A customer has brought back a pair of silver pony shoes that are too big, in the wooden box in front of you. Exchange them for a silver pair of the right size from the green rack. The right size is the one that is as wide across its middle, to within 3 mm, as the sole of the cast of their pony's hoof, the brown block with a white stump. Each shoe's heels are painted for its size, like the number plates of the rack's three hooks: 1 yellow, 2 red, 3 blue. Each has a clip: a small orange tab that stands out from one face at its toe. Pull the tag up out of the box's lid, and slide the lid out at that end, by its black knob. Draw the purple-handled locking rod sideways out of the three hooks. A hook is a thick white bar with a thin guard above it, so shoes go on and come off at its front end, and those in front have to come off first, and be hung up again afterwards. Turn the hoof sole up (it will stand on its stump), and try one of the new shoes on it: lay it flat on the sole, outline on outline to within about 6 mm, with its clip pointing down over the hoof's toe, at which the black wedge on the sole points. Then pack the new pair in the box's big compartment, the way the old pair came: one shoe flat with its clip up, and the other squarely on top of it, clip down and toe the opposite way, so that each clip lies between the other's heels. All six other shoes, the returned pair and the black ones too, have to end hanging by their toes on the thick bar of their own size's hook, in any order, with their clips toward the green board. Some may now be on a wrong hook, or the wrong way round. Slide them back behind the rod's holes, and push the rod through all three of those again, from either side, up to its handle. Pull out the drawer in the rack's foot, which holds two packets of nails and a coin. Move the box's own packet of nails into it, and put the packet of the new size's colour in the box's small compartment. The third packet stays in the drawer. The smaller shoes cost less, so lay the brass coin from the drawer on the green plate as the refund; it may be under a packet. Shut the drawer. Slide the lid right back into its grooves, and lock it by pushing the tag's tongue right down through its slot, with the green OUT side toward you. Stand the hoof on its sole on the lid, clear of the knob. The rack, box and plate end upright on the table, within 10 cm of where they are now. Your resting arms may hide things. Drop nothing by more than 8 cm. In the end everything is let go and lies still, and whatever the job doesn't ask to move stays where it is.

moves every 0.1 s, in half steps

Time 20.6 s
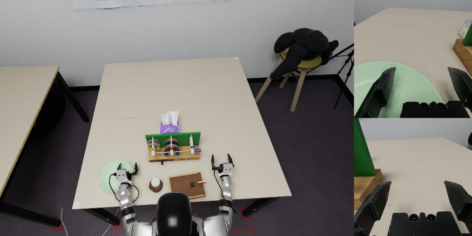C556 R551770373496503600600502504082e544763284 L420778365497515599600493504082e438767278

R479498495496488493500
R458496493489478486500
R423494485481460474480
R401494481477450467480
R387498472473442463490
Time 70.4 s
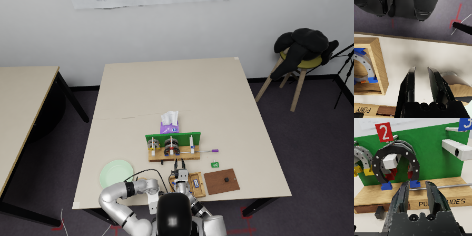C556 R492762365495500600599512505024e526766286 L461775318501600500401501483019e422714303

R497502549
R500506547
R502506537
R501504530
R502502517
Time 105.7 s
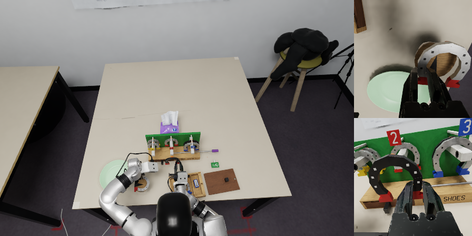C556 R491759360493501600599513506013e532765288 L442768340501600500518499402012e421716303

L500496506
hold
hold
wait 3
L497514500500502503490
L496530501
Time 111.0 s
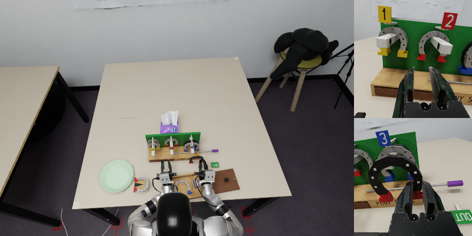C556 R523760361493501600599513507013e553759279 L475762362492486599599489506022e442765290

L507496496
L506498497
hold
hold
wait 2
L497500523
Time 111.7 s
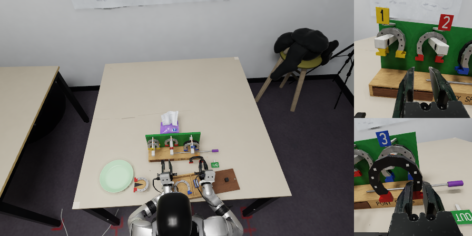C556 R523760361493501600599513507013e553759279 L476762362494485599599489505022e443765291

L496500545
L494502561
L490506565
L489506566
L487506565497496497500
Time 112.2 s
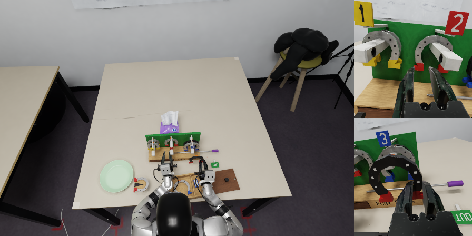C556 R523760361493501600599513507013e553759279 L476761375494485599599489504022e448762298

L487506562
L486506561
L486506546
L486506535
L490504518
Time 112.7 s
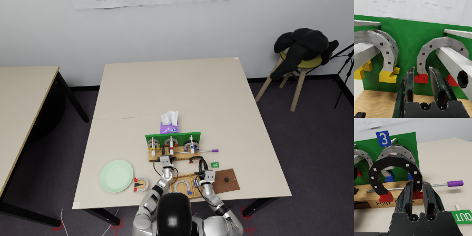C556 R523760361493501600599513507013e553759279 L475762385493486599599488506022e455758304

L494500508
L497498503
L499496501
L500496503
L500496503
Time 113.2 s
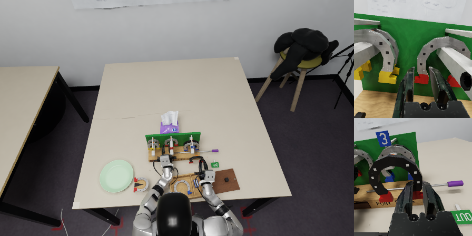C556 R523760361493501600599513507013e553759279 L475762386493486599599488506022e456758305

L497498503500500500478
L499498501500500500478
L499500501500498500487
L500500500500500500487
L499500501500500500487
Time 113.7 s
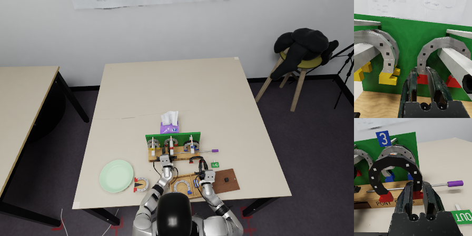C556 R523760361493501600599513507013e553759279 L475762386493486599599488506014e455758304

hold
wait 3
L500498480
L501496460
L507496438
L512498425
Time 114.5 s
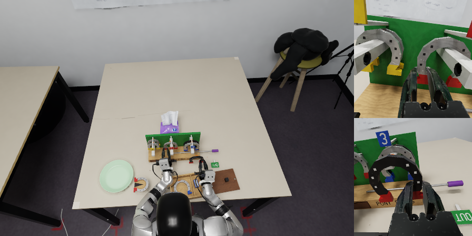C556 R523760361493501600599513507013e553759279 L474762379492486599599486506014e450761300

L513496418
L512496417
L512496420
L510496424
R473500498 L487488437
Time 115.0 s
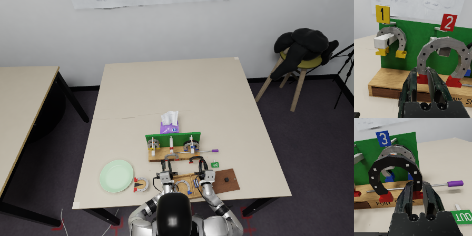C556 R523760361494501600599513506013e552759279 L475762362492487599599487506014e441764290

R444498496503500500490 L464480448
R404500492 L426464469
R386504490504500499490 L401456484e420468454
R380508493 L384450495e419456453
R381512494497502494490 L383444499
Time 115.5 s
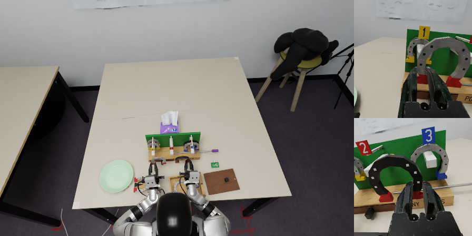C556 R502758361495499600599516506013e540764285 L456756356493488599599490506014e426759282

R408508499496502493490 L404450501
R432504501496500493490 L426460498
R465502501497500494490 L460478499
R479502498 L479486498
R489502497 L492494500
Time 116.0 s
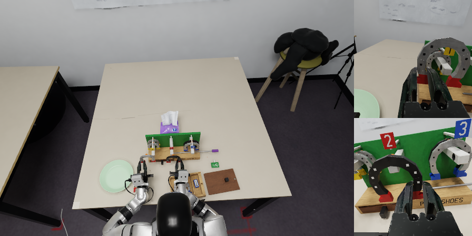C556 R492759362496501600599513504013e531765289 L445750356493487599599487505014e419752278

R487500495 L493496498
R487498495 L493496498
R487496495 L493496498
R492498497 L494496500
R496498498
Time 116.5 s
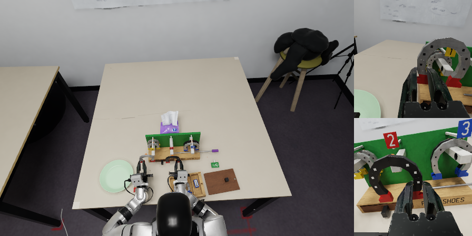C556 R491759361496501600599513504013e531765289 L444750356492486599599486506014e419752277

hold
hold
hold
R497500511
R497500523
R499502531499500501490
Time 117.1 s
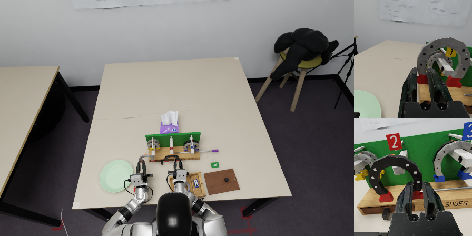C556 R490758363495500600599512505013e530765290 L444750356492486599599487506014e418752277

R503504533496500504490
R504510521496500504490
R503514511
R501516504
R503514503
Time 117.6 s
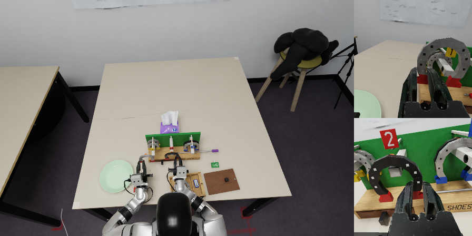C556 R490760367495501600599513505013e529764293 L444750356492486599599487506014e418752277

R503508509
R501504513
R501502521
R502502526
R503502533
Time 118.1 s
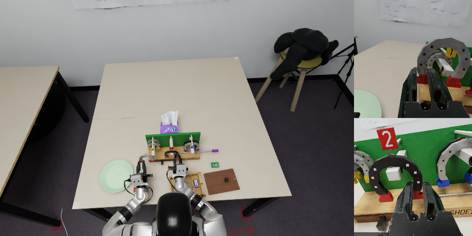C556 R490760370494500600599512506013e527763295 L444750356492486599599487506014e418752277

R502504537
R502504531
R505506526
R505504514
R504502507
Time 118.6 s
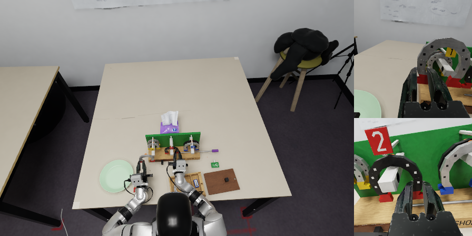C556 R490760376495501600599513505013e525761298 L444750356492486599599487506014e418752277

R503502503
R503502503
hold
hold
hold
hold
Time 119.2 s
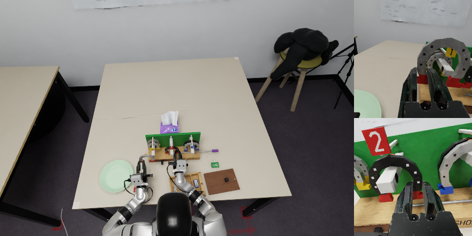C556 R490761376495501600599514505013e525761298 L444750356492486599599487506014e418752277

hold
hold
R500500500500500500514 L510496493508506514490
R500500500500500500512 L520490486515512527490
R502500473500500500508 L536482474527520546490
R503500448 L546480467534524556490
